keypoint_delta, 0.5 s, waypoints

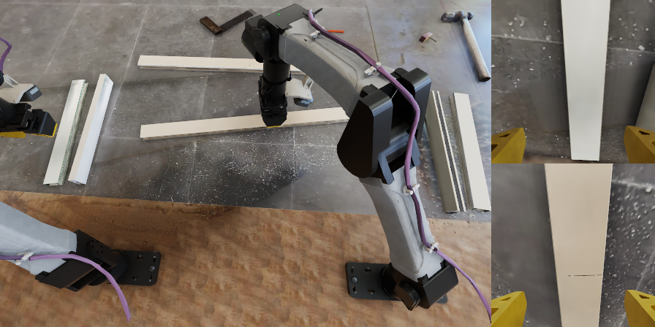R 56 511 357, 0 100 -1, 9 -1 -100, 65. L -550 477 278, -6 100 1, 100 6 5, 65. Camera 566, -2 93 37, 100 3 0

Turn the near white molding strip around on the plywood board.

R500499500499500506499500497 L503516497518497497509506493
